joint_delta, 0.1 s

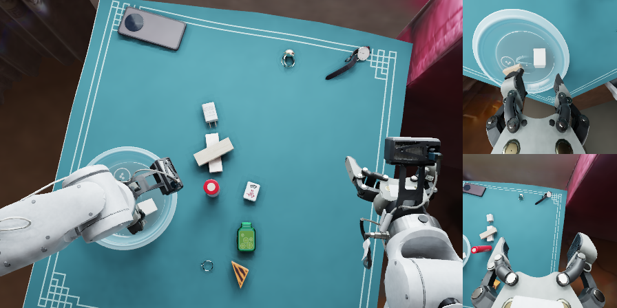R joints -89 -79 93 -126 -76 -3 65, 454 -248 265, 79 12 -61, 14 -99 0, 121. L joints 51 -46 -25 -105 43 2 -79, 296 196 88, 0 0 -100, -79 -62 0, 55. Camera 305 -8 948, 16 3 -99, 17 -99 0

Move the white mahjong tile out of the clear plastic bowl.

L503493508519508497516499
